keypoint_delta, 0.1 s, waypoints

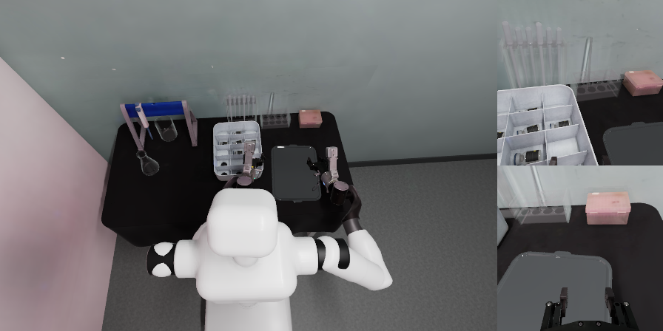R 318 1141 639, -18 46 87, 98 10 16, 48. L 29 1104 642, 19 46 87, 98 -8 -17, 60. Camera 1236, 0 88 47, 100 0 0

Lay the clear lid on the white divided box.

R508502493498507497507515493 L541494488497507496506516490
